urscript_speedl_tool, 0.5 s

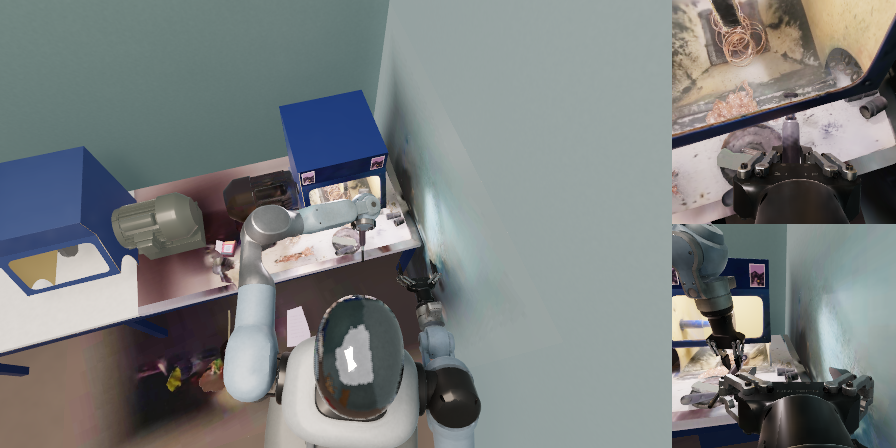R 274 1167 448, -8 24 97, 100 -2 8, 104. L 108 1286 619, 4 98 21, 100 -4 -3, 25. Camera 1357, 0 89 45, 100 0 0

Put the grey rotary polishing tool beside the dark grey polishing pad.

speedl(in_tool([0.000, 0.000, 0.000, 0.00, 0.00, 0.00]), a=5) # right
rq_move(0) # right
speedl(in_tool([0.019, 0.035, 0.045, -0.02, -0.01, -0.52]), a=5) # left
rq_move(255) # left
